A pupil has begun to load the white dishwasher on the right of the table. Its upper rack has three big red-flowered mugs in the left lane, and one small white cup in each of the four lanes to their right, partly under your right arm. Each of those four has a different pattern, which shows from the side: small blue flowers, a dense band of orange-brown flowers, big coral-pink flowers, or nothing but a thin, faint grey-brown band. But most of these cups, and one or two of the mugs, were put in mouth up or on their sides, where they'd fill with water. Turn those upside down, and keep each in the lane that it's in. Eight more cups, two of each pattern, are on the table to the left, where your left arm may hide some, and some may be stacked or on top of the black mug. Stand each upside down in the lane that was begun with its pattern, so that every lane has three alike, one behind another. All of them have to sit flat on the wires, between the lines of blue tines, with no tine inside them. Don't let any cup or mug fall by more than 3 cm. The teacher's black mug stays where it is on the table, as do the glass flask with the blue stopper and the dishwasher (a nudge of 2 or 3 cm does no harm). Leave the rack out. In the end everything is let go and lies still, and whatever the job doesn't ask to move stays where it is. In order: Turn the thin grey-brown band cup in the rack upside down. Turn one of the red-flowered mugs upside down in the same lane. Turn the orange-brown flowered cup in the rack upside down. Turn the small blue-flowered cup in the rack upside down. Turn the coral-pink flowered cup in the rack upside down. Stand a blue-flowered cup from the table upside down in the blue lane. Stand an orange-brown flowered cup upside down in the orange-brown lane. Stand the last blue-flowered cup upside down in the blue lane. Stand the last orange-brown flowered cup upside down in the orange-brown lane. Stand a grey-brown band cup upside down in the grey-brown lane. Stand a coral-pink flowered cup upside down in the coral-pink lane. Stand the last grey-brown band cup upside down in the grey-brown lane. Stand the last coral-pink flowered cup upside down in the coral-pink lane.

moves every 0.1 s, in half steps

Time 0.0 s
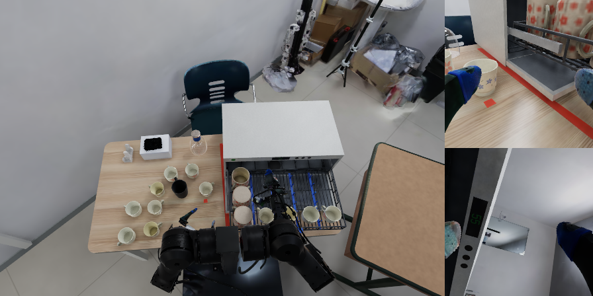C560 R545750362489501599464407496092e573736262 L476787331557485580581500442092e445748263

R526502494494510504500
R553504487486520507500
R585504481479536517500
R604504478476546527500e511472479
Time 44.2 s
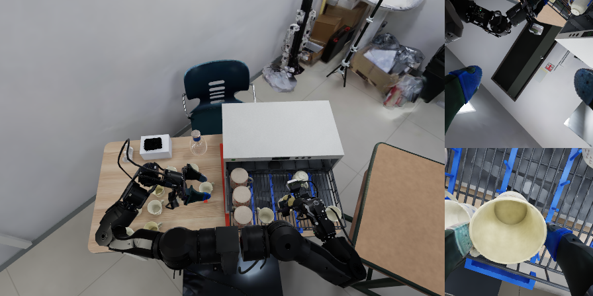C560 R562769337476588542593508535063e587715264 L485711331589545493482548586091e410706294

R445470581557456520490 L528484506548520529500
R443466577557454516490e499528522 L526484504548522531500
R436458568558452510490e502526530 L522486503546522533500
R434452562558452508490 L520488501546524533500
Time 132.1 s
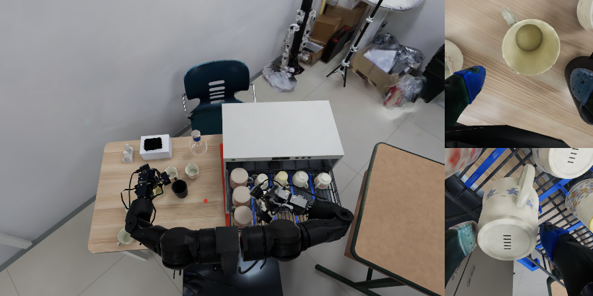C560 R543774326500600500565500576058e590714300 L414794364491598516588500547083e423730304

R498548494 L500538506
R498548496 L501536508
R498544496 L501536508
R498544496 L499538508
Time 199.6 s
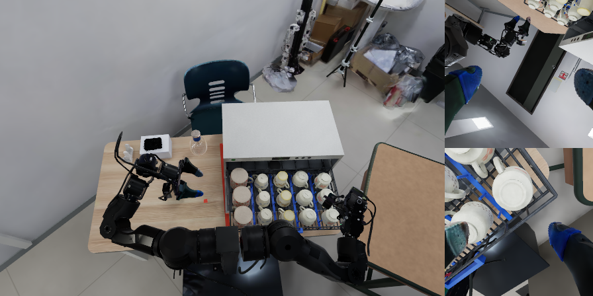C560 R612766322511599513576500435076e587716264 L479714335586549485492541591091e411708298

hold
hold
hold
hold
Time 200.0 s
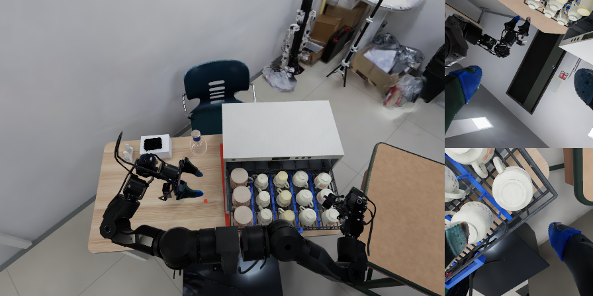C560 R612766322511599513576500435076e587716264 L479714335586549485492541591091e411708298

done
